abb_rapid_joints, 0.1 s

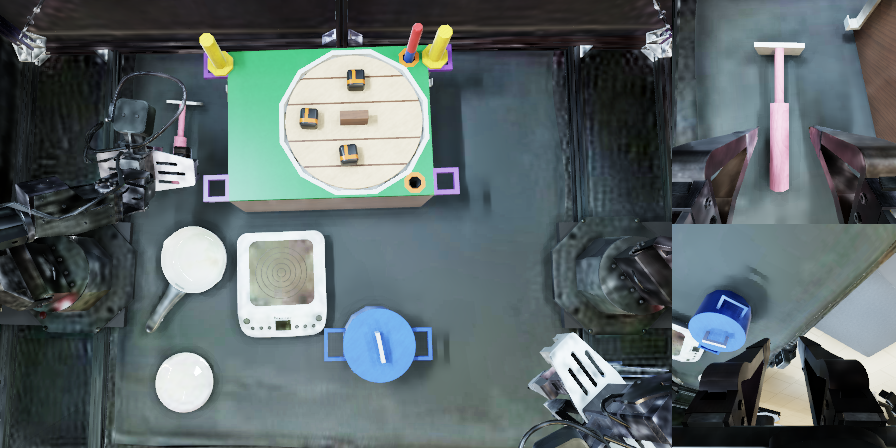R joints 35 -32 29 -1 73 1, -148 -255 250, -19 29 -94, -82 -57 -1, 24. L joints 31 -16 62 55 33 -100, 212 296 59, 57 -8 -82, -9 -100 4, 43. Camera -1 0 851, 11 1 -99, 0 -100 -1
T_ROB_R: MoveAbsJ [34.9,-32.3,28.6,-1.1,72.7,0.7], vmax, fine, tool0;
T_ROB_R: g_MoveTo 23.8;
T_ROB_L: MoveAbsJ [31.3,-15.9,61.7,54.7,33.0,-99.7], vmax, fine, tool0;
T_ROB_L: g_MoveTo 42.9;

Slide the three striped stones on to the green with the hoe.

T_ROB_R: g_MoveTo 24.8;
T_ROB_L: MoveAbsJ [32.2,-13.4,62.1,55.9,32.4,-99.6], vmax, fine, tool0;
T_ROB_L: g_MoveTo 44.4;
